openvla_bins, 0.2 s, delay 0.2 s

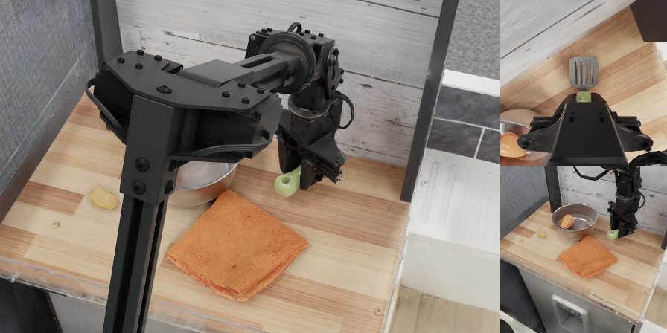R 52 3 851, 0 66 75, 66 57 -49, 18. Camera 684, 0 -65 -76

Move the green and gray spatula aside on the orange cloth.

136 136 124 128 127 127 20
